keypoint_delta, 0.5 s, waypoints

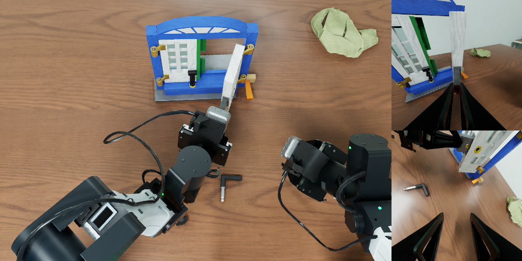R 197 782 231, -47 66 59, 50 -35 79, 45. L 47 767 313, 39 22 89, 92 1 -40, 10. Camera 901, 0 94 34, 100 0 0

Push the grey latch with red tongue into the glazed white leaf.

R501500500496502496501499503 L512485497481507507498508497
